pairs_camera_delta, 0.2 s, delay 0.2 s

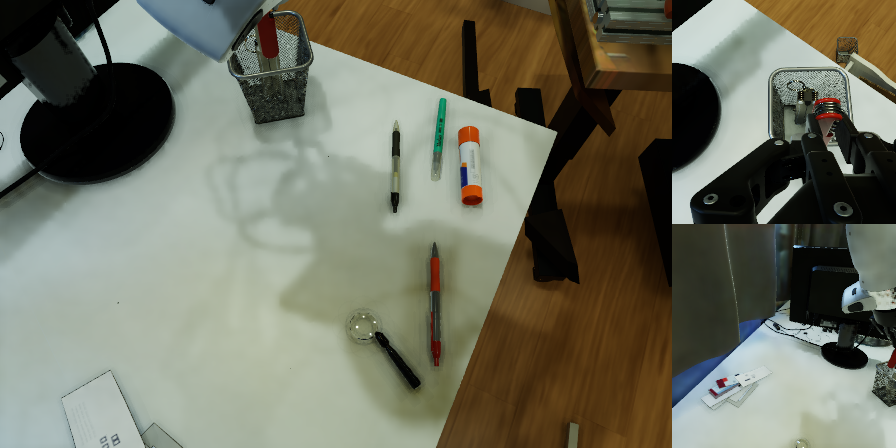R -72 -222 486, -14 -18 97, 98 -19 10, 19. Camera 544, 0 -46 -89

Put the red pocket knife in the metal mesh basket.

position x=-9 y=-19 z=+48 rotation rx=+0.0 ry=+0.2 rz=-0.3 grip=-19
